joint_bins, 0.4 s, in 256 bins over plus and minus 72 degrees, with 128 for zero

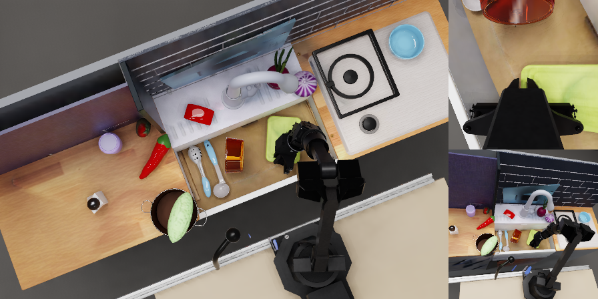R joints -20 28 37 29 42 -107, 226 -28 -61, -17 39 -90, 85 -41 -34, 10. Camera 189 117 1278, 8 -2 -100, -37 -93 -1

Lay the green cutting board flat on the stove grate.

129 121 130 125 132 133 0
